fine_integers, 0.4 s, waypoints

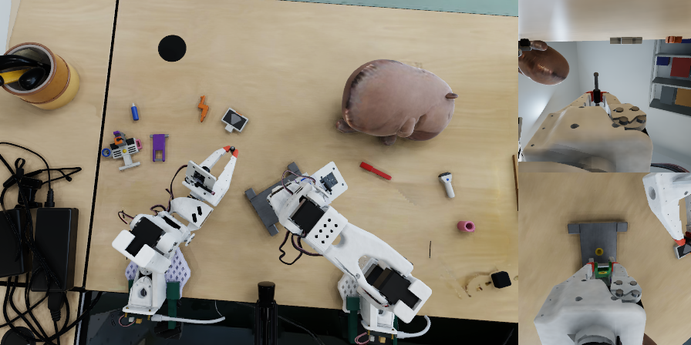R 128 -18 83, 11 10 -99, 81 56 15, 22. L 205 82 67, 86 -51 -4, 51 86 1, 8. Camera 101 17 669, 12 1 -99, 7 -100 0
12803,-1838,8335,14281,27366,2158,2180,20532,8220,6660,4401,15696,-4029,802

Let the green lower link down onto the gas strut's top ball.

12908,-2027,8454,14324,27329,2199,1886,20542,8212,6725,4386,15667,-4041,68
